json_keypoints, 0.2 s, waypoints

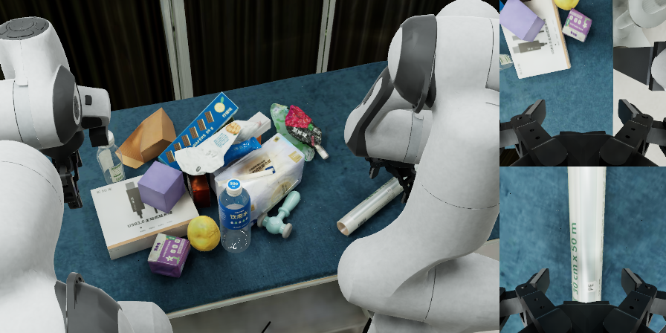R 392 -391 34, -2 4 -100, -87 -49 0, 84. L 323 252 306, -3 0 -100, -100 2 3, 85. Camera -374 90 1158, 62 -13 -78, -20 -98 0
{"right": {"points": [395.0, -395.1, 153.9, 437.9, -365.2, 33.9, 346.9, -416.3, 34.0]}, "left": {"points": [326.3, 251.7, 426.2, 270.2, 253.2, 307.8, 375.1, 251.0, 304.6]}}

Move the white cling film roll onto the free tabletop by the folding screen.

{"right": {"points": [392.9, -392.9, 215.6, 436.3, -363.2, 95.7, 345.0, -414.4, 95.7]}}
